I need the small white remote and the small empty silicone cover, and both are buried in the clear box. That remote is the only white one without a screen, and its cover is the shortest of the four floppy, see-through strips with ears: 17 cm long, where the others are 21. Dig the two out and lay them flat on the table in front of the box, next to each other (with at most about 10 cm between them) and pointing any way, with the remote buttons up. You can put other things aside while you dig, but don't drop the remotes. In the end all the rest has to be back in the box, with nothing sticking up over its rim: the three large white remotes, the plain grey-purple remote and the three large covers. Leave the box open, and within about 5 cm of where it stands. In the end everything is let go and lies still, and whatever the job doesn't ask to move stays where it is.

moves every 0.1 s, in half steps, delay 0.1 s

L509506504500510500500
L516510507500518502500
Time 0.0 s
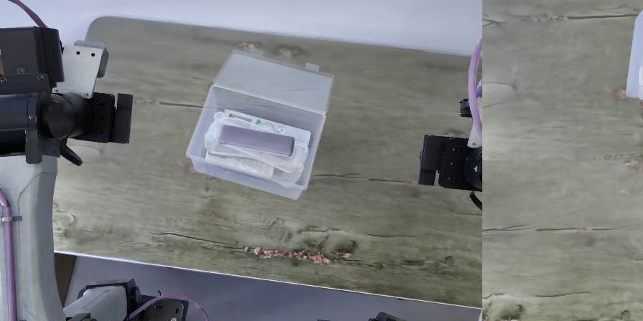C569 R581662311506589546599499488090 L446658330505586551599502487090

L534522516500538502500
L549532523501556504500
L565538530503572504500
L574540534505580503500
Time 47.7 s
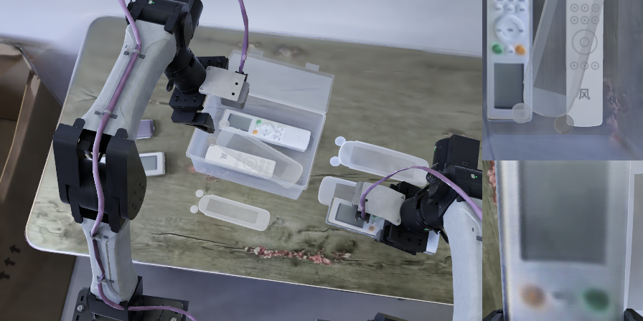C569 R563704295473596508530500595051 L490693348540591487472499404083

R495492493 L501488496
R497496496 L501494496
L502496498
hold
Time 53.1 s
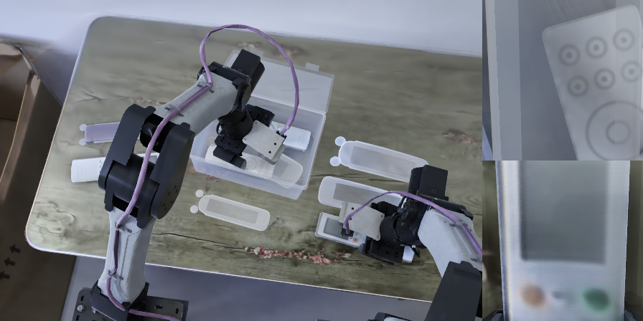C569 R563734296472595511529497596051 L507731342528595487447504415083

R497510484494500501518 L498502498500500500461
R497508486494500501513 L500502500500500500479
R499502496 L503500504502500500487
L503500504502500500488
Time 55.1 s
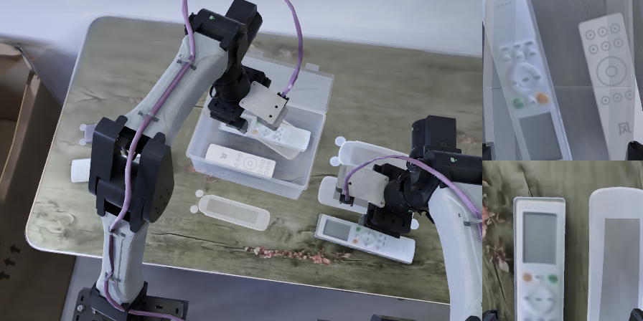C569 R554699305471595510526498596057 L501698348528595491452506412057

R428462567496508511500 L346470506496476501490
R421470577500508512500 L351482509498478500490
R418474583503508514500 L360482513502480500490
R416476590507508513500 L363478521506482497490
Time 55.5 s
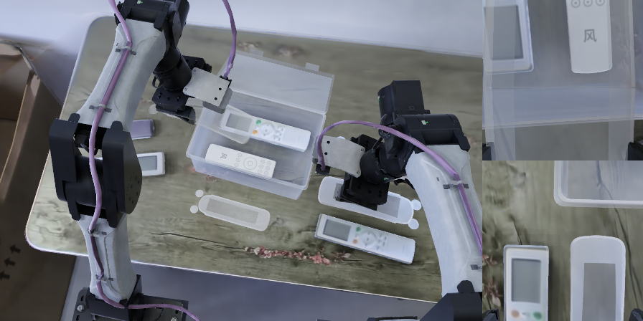C569 R542696316468595506526503596057 L474700353528596492468501405057

R415474596509508515500 L373480519506484497490
R415474596511508514500 L379484518506484497490
R422474589509506515500 L413486513504490497490
R430476579509506515500 L439488510502494498490
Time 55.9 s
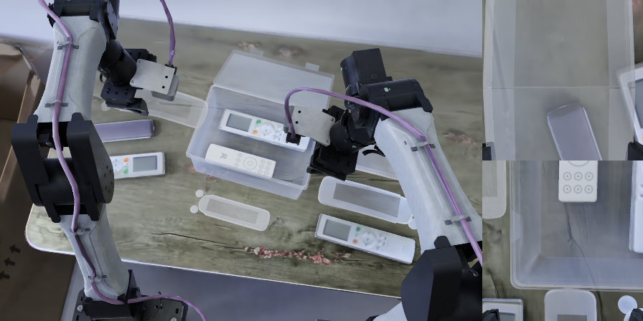C569 R530694328465593507528503596057 L452700358529596499481504402057

R445478562509506513500 L474486501
R456480547508504511500 L497482496
R469482530508502509500 L507480493
R476484523507502507500 L507478493
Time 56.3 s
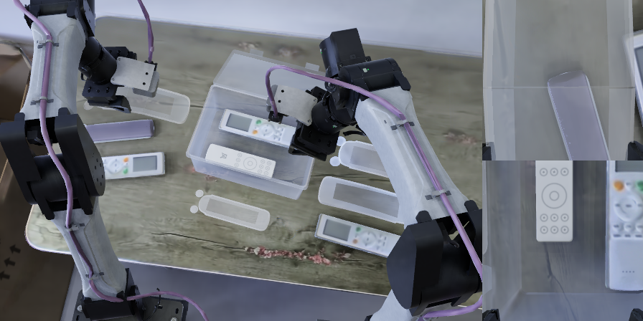C569 R525693335462592509529503596057 L447701359529596499482504402057

R483486518505500507500 L507480493
R483486518507500507500 L507480493
R485486517507500507500 L507482495
R485486515507500507500 L507486495
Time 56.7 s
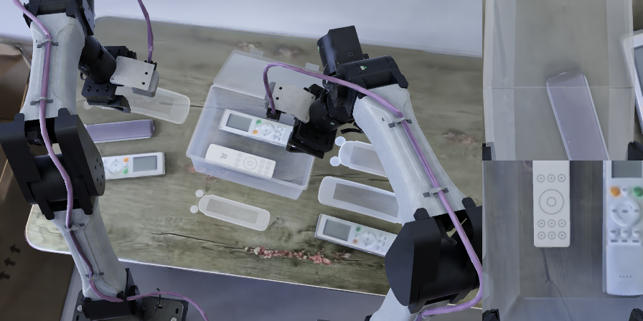C569 R524693335462592509530503595057 L447699358529596498482504402057

R486488513507500505500 L506490497
R490490510505500503500 L506494499
R493494507 L506494499
R499498504 L504494501
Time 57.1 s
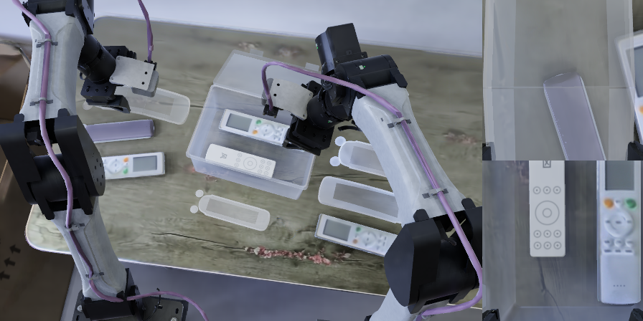C569 R523691337460591512530501595057 L447699358529596498481503402057

L504494501
R502504498 L502494502
R502504498 L502494500
L500496500
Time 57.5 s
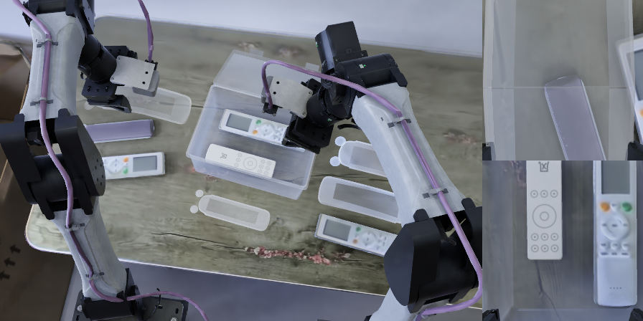C569 R522691337459591512530501595057 L448699358530595498481504402057

L500496500
L500496500
L498496500
L500496500
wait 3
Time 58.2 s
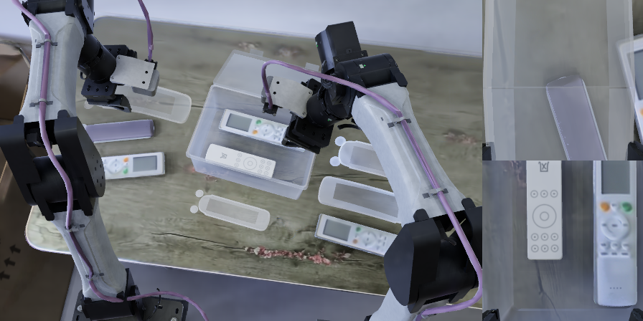C569 R522691337459591512530501595057 L448698358530595499481504402057

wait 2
R486522501498500498500
R472540501495500497500
R444576507491498494500
R429600512490500490500
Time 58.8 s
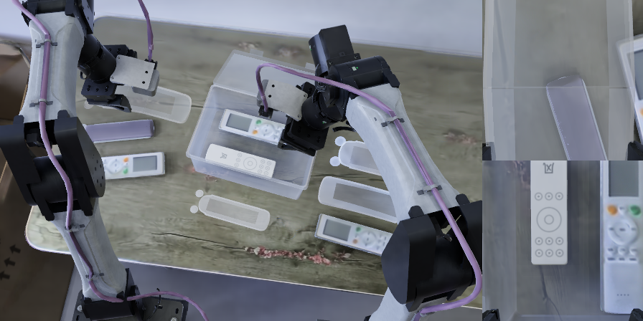C569 R518697337460591508529504596057 L448698358530595499481504402057

R420616518489502486500
R418620520491504483500
R431608524495506485500
R442594528500506488500
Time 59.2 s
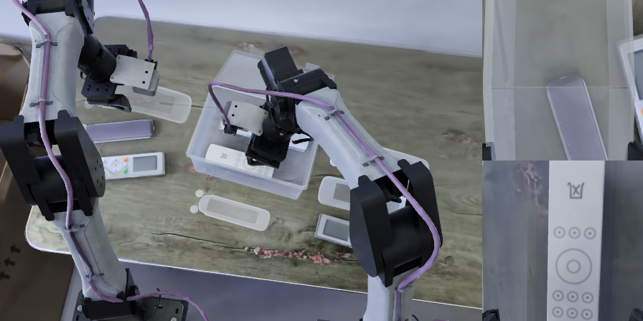C569 R504719335467594496526513596057 L448698358530595499481505402057

R465570531507506495500
R481558530510506498500
R496546519510504500500
R504546509508504498500
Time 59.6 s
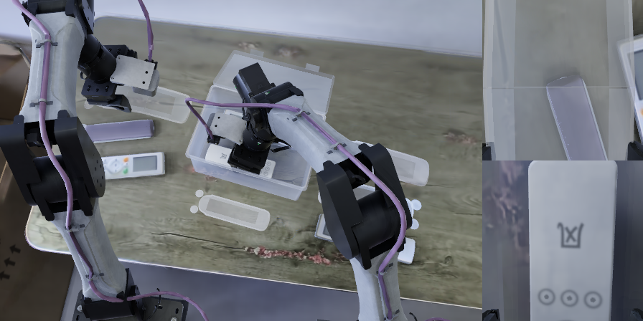C569 R500730337468595497528512595057 L448698358530595499481505402057

R505530507506502497500
R502514510
R502504508
R503502507
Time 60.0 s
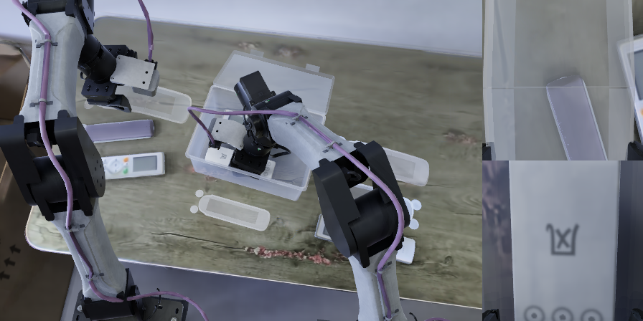C569 R500734337468595499529511595057 L448698358530595499481504402057

R503502506
R503502506
R503502504
R503502504
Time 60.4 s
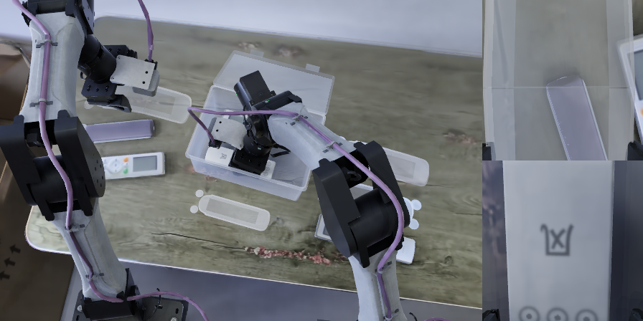C569 R500734338469595500529510595057 L448698358530595499481504402057

hold
hold
hold
hold
R498498502500500500471
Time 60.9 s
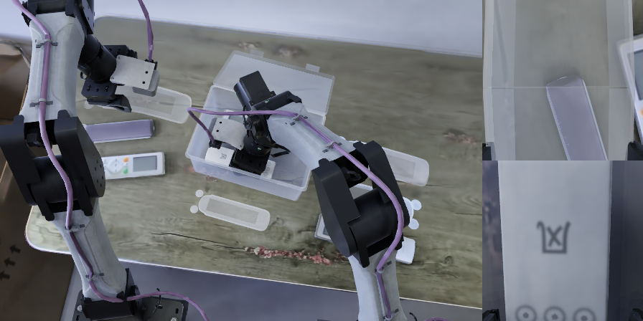C569 R501734338470595500530510595057 L448698358530595499481504402057

R498498502500500500471
R498498502500500502484
R498496500500500502486
R498498500500500502486
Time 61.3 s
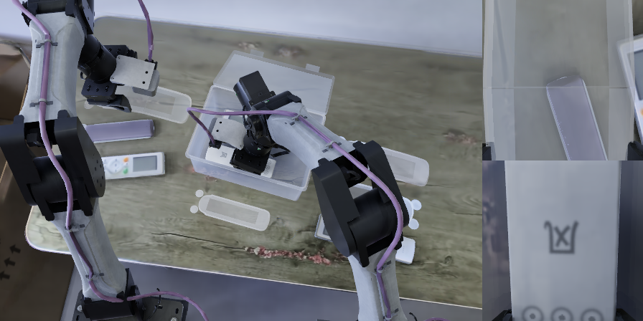C569 R501734338470595500530510595042 L448698358530595499481504402057

R498498500500500502486
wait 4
R498474500
R500452500
R498408500
R498368502
R500332498
R502314491
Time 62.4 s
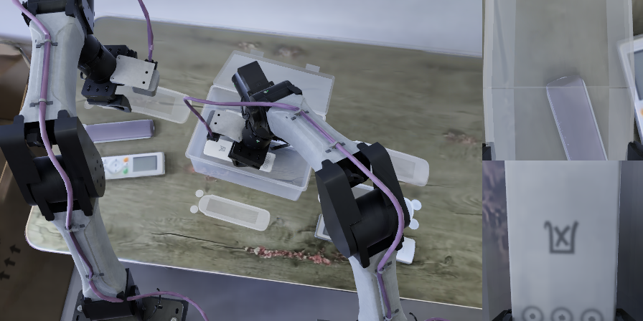C569 R499722341470595501530509595042 L448698358530595499481504402057

R500336447500500500490
R496368405499500496490
R489422360497500493490
R481460343500500492490
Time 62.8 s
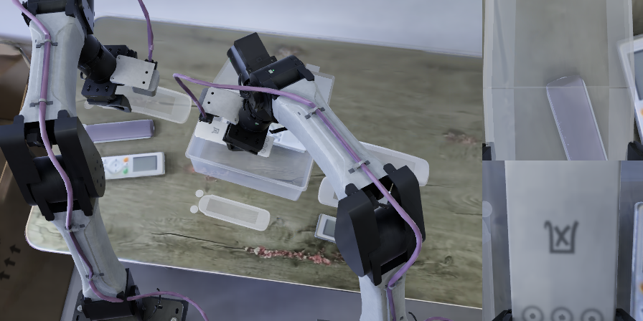C569 R496701332468595504528506596042 L448698358530595499481504402057

R482490345503504493490
R479498363509508496490
R476520389516510499490
R475540405519510502490
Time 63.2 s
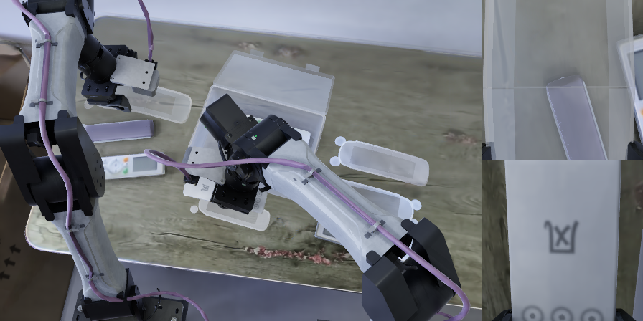C569 R493702307473596500525507597042 L448698358530595499481504402057

R482578440515512503490
R487602474513512506490
R487606505514512508490
R483604516514510509490
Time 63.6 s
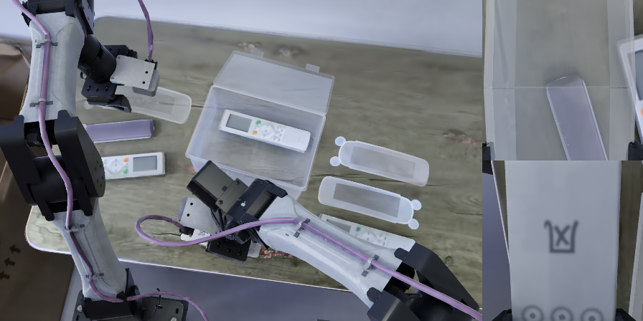C569 R493719291476597502527505596042 L448698358530595499481504402058

R480586522514508509490
R480568520514504509490
R482544522514502509490
R485532519512502508490
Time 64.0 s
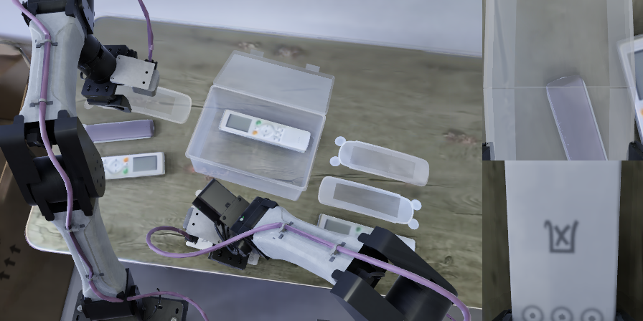C569 R492733292474596505529503596042 L448698358530595499481504402058

R491518514509502504490
R494510511507502503490
R498502509506502501490
R501502506
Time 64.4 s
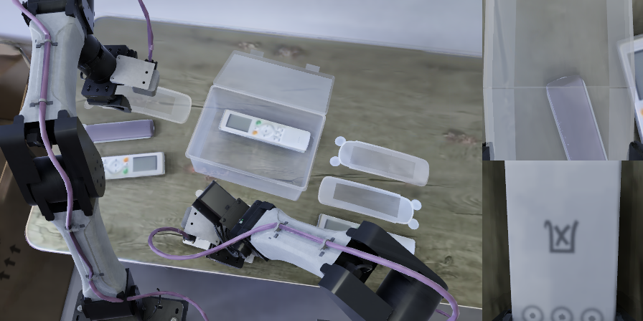C569 R490735294472596507529502596042 L448698358530595499481504402058

R505502503
R505502503
R504502501
hold
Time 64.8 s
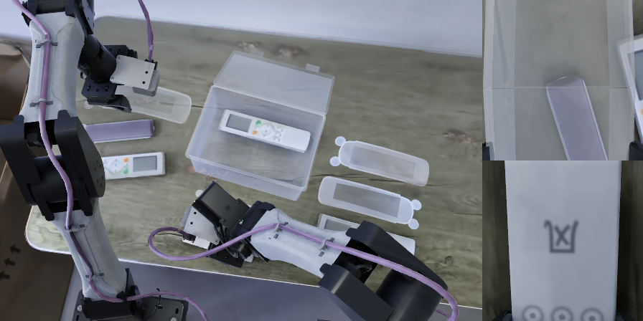C569 R490735294472596508530501595042 L448698358530595499481504402058

hold
hold
hold
hold
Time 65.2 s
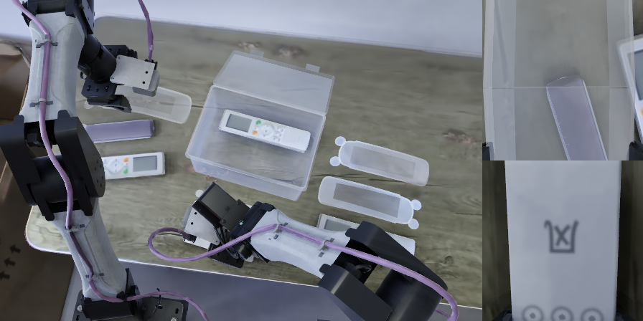C569 R490736294473596509530500595042 L448698358530595499481504402058

hold
R500498500500500500516
R500498500500500500516
R500498500500500500513
hold
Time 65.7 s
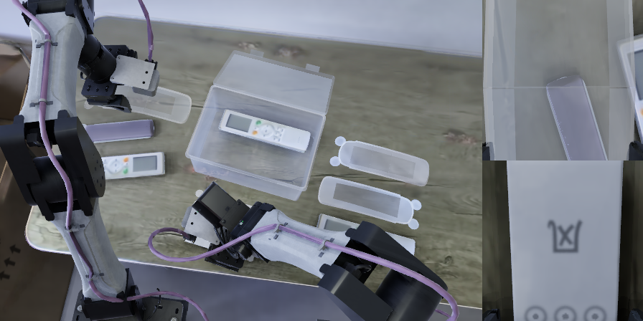C569 R490736294473596509530500595057 L448698358530595499481504402058

hold
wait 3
R500474500 L513500495
R500448500 L529500490
R523414493 L556498483500502500490
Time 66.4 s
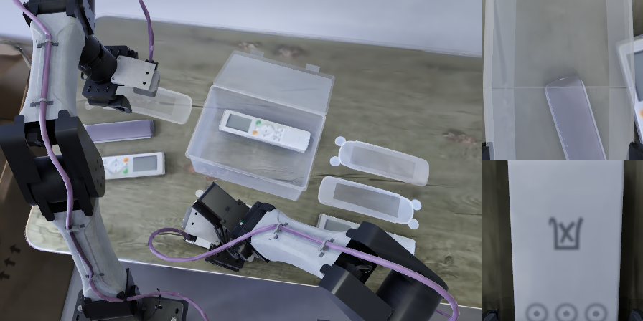C569 R491734294474596508530500595057 L450700357530595496480503402058

R543388490 L576488481502502502490
R585394477 L593480478504502501490
R613412466 L603480476504500501490
R639438459493498493500 L605484473504498499490
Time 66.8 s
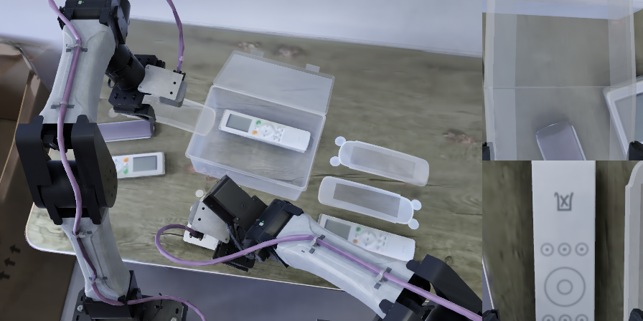C569 R498715293468594514532497595057 L465700352529595493475501403058

R649454448488494490500 L607488473502498500490
R650462452488492492519 L605488475
R649464459489490496519 L608486477504496499490
R648472465490490500510 L607486475504494497490
